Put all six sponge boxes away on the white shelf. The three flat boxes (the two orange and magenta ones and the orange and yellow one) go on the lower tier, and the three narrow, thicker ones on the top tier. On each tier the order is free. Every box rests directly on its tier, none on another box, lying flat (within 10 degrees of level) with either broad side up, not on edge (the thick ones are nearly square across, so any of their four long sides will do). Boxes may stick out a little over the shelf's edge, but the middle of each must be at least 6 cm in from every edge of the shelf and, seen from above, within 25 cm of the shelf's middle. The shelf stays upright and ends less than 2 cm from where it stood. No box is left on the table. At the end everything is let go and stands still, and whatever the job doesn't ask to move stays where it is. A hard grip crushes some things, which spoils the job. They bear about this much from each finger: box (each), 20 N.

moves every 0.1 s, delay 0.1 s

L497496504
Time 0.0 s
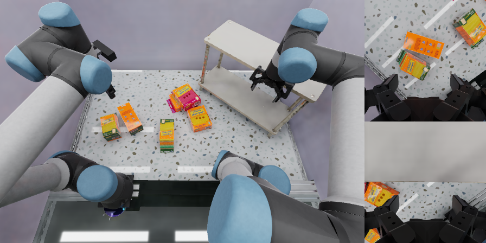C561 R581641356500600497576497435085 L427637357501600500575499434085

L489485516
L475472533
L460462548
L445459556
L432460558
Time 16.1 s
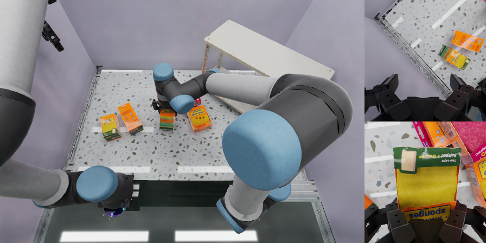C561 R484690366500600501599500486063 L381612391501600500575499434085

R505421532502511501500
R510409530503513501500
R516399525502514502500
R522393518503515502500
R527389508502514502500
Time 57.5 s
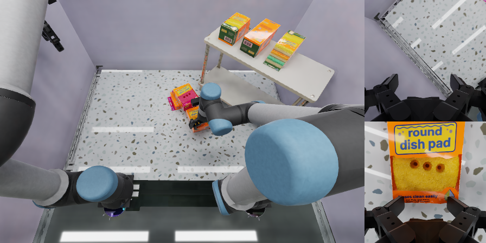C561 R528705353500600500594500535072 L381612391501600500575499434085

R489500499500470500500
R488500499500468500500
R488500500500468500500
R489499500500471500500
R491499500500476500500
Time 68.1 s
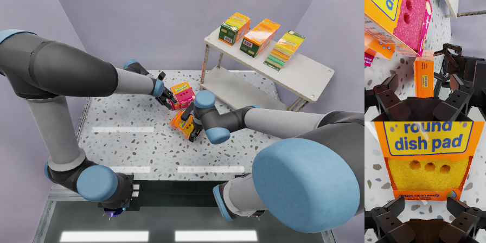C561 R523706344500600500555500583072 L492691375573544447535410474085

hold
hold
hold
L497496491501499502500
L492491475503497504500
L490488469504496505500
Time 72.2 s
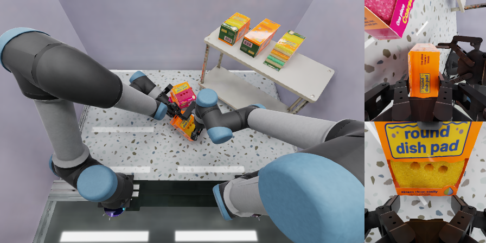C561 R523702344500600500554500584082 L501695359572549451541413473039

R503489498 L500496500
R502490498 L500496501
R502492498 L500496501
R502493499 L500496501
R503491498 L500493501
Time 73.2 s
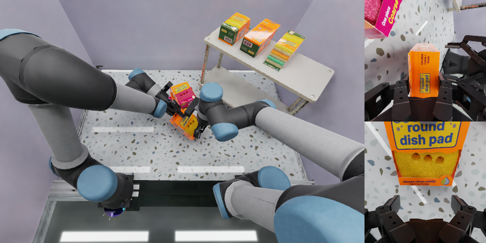C561 R526691342500600500555500584082 L501690358572549451541413473039

L500498501
hold
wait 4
R503495504
R512482515
R525463530
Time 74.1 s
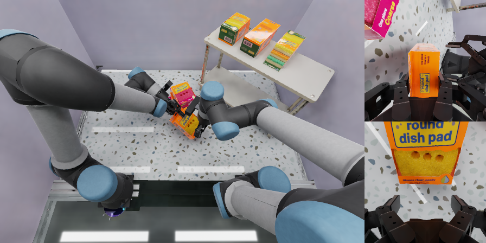C561 R527689343500600500555500584082 L501689359572549451541413473039

R539445539
R549433539
R555428531
R553431521
R544442511
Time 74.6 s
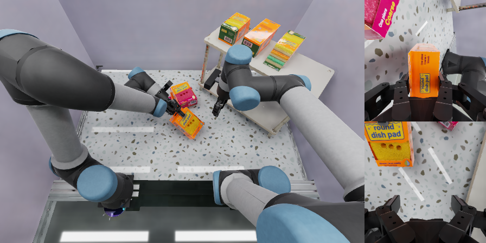C561 R547663358500600500555500584082 L501689359572549451541413473039

R528462504
R513483501
R503496500
hold
hold
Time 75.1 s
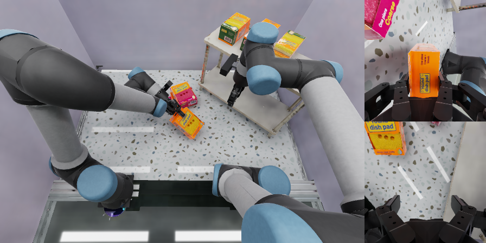C561 R556650359500600500555500584082 L501689359572549451541413473039

hold
L501500501
L503500502501499503500
L507500505502497506500
L511500509503496509500
L515499512503494510500
L518496516504492512500
L522493520505489512500
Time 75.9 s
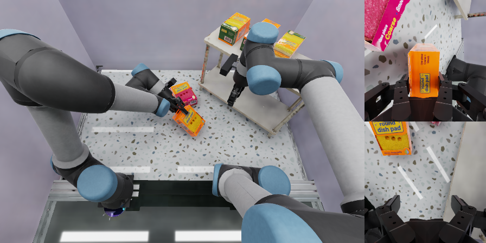C561 R556650359500600500555500584082 L505688363569559458552419472039

L525489524506487511500
L529484526507484510500
L531479527507482508500
L532473528507479505500
L532469528506478502500
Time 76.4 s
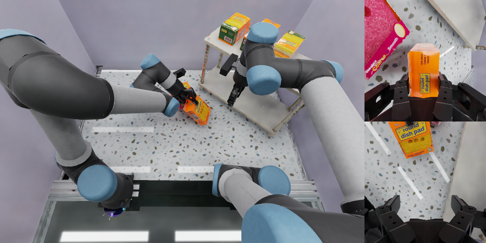C561 R556650359500600500555500584082 L517682374566573481570431480039

L532465526505478499500
L531463524504479497500
L528463520503480494500
L524465517503482494500
L520469512502485493500
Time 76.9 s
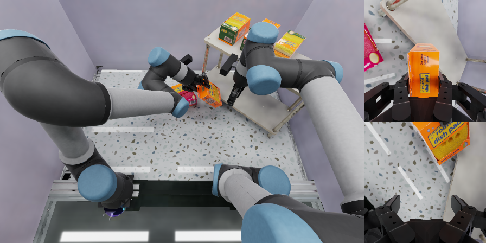C561 R556650359500600500555500584082 L530666386570571509571430500039

L515476509501489495500
L510485504500494496500
L505493502
L503497499
L502499499
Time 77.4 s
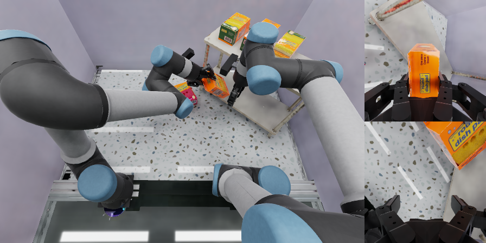C561 R556650359500600500555500584082 L535658389572567519567426508039

hold
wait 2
L504503505500497500500
L513510519500491500500
L525519538500482499500
L534528553501474497500
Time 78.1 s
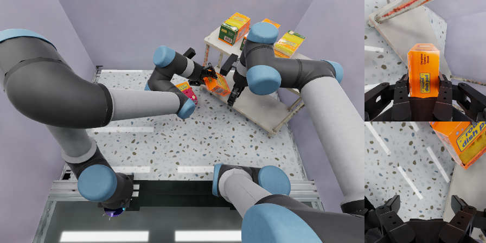C561 R556650359500600500555500584082 L538660394571566525566425512039

L538533558501469494500
L537535556501467491500
L532533547501470489500
L524528536501475490500
L514520521501484493500
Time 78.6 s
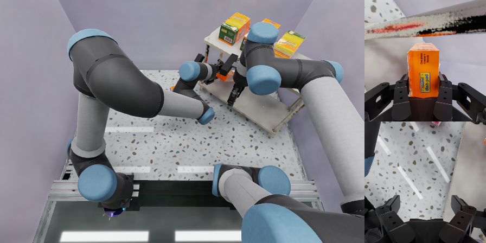C561 R556650359500600500555500584082 L553672418559557557544418537039

L506511509500493497500
L501506501
L501504500
L500504500
L500504500
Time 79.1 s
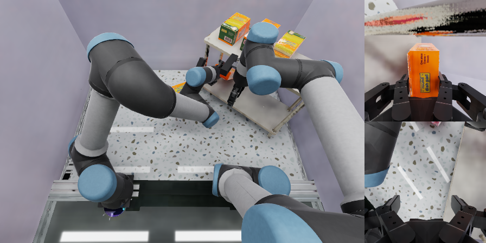C561 R556650359500600500555500584082 L556675422556554563536416540039

L499504499
L500503500
L500503500
hold
hold
hold
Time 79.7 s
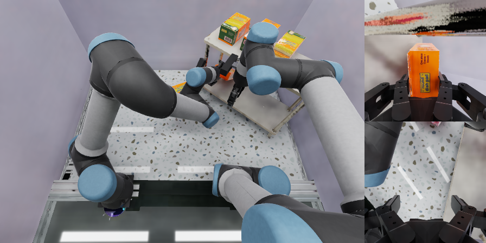C561 R556650359500600500555500584082 L556676422556554563536416540039

hold
L500502501500500500511
L501504502500500500511
L498506498500500500517
L494507493500500500507
L491508490500500500506
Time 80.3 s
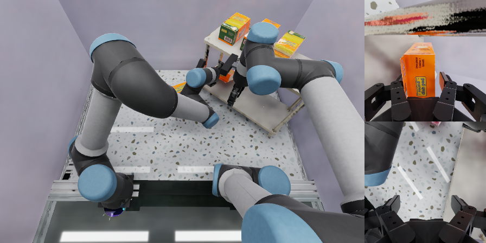C561 R556650359500600500555500584082 L555678421556555562537416541053

L491506490
L493503492
L494504492500500499506
L494506493500500499506
L493509492500500499506
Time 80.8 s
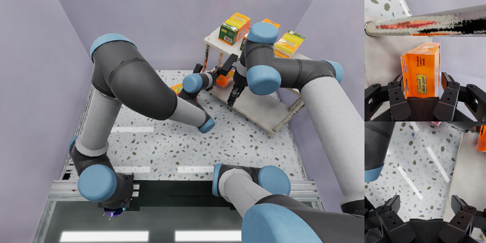C561 R556650359500600500555500584082 L552682417556555562536416541059

L494510492
L495509493
L494505493
L493502492
L493500491
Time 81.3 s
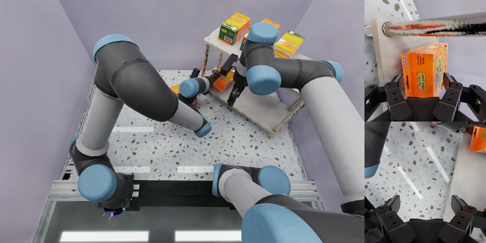C561 R556650359500600500555500584082 L549686414556555562536416541063

L494498492
L494497493
L495496495
L495491494
L495486494
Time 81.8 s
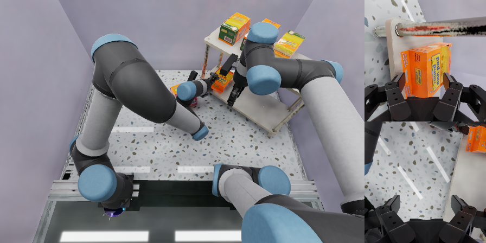C561 R556650359500600500555500584082 L546686411556555562536416541063

L494482493
L494482493
L496487495
L499492497
L500496500
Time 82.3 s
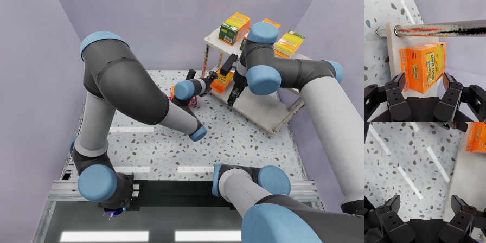C561 R556650359500600500555500584082 L544681408556555562536416541063

L500497500
L500497500
L500497500
L500497500
hold
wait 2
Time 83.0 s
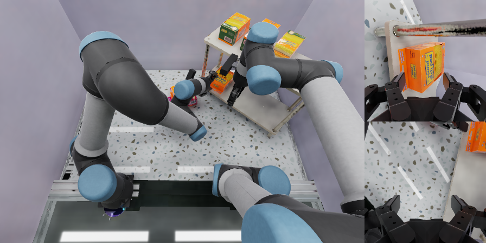C561 R556650359500600500555500584082 L544680408556555562536416541063

hold
L499500500499499500500
L498500499496496499500
L495500499491492497500
L492500498486488495500
L489500497482485494500
L486499496480482493500
L483499495480480493500
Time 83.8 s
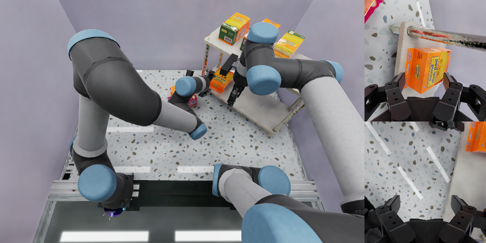C561 R556650359500600500555500584082 L541681407550563560523424561063

L481499494480479493500
L481499493481479494500
L481498493483480495500
L483499493486482496500
L486499495490486497500
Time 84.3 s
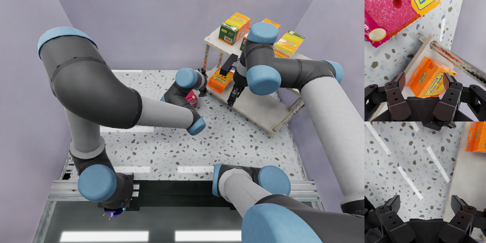C561 R556650359500600500555500584082 L533680404538575553493445583063

L491500497494491498500
L495500499497496499500
L498500500
hold
hold
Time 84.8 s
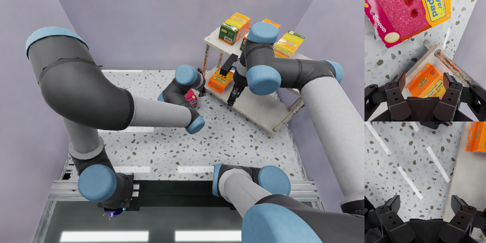C561 R556650359500600500555500584082 L530680403535579551482452586063

hold
L499500502500499500500
L498501503498497499500
L497503505495493498500
L495505507492489497500
L493508510490485497500
L491510512489482496500
